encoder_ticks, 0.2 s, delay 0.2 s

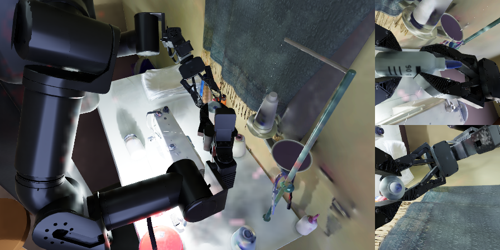R joints 25 -23 -13 -113 -19 -1 68, 330 -159 348, 40 90 -16, 91 -41 -2, 38. L joints -10 17 -42 -124 -36 34 -63, 346 -120 317, 19 -75 -64, -93 7 -36, 40. Camera 25 -638 910, 27 60 -75, 91 -41 0
2335,1792,1900,762,1830,2036,2827,38,1940,2241,1567,642,1638,2430,1333,40

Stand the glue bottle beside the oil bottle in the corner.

2332,1790,1902,763,1830,2036,2833,0,1939,2241,1567,641,1638,2430,1333,79
